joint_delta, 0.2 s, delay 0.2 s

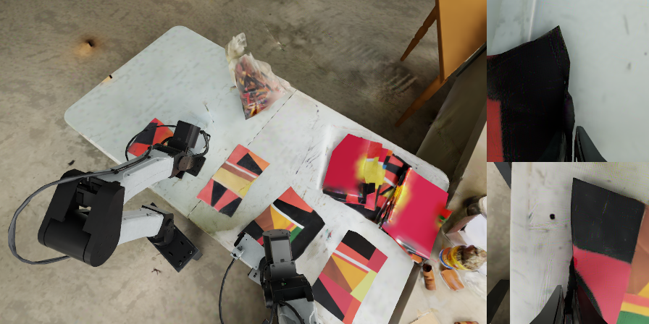R joints 50 75 30 -22 -9 -48, 147 -12 33, 13 40 -91, 97 14 20, 9. L joints 23 72 25 -19 -9 9, 219 350 23, 32 30 -90, 30 -93 -20, 9. Camera 63 -25 787, 31 29 -90, 68 -74 0

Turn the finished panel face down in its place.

R463495487483473421497 L500500500500500500498
